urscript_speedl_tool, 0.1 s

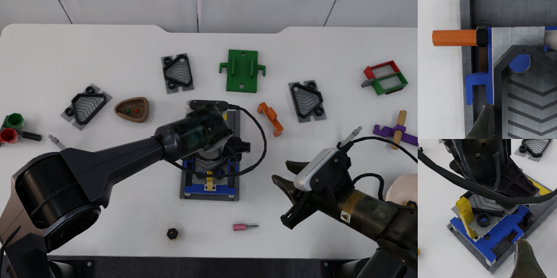R 143 605 181, -59 58 56, 72 6 69, 33. L 5 734 269, 1 99 16, 100 0 -3, 79. Camera 858, 0 92 38, 100 0 0

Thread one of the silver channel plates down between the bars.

speedl(in_tool([0.000, 0.000, 0.000, 0.00, 0.00, 0.00]), a=5) # right
rq_move(171) # right
speedl(in_tool([-0.009, -0.005, 0.080, 0.00, 0.00, 0.00]), a=5) # left
rq_move(157) # left
